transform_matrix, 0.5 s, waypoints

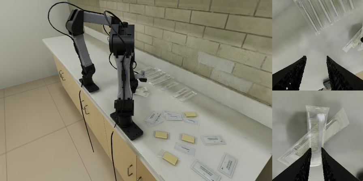R 192 -25 21, 14 -7 -99, -31 -95 2, 28. L 288 223 151, 21 -13 -97, -53 -85 0, 55. Camera -274 -681 562, 50 66 -56, 80 -60 0
right matrix: 0.939 -0.313 0.143 0.192 -0.306 -0.949 -0.069 -0.025 0.157 0.021 -0.987 0.021; gripper: 0.028
left matrix: 0.822 -0.532 0.205 0.288 -0.515 -0.847 -0.133 0.223 0.244 0.003 -0.970 0.151; gripper: 0.055

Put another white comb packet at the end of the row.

right matrix: 0.959 -0.235 0.161 0.256 -0.230 -0.972 -0.053 -0.095 0.169 0.014 -0.986 0.081; gripper: 0.021
left matrix: 0.773 -0.614 0.163 0.278 -0.603 -0.789 -0.117 0.173 0.200 -0.008 -0.980 0.139; gripper: 0.056
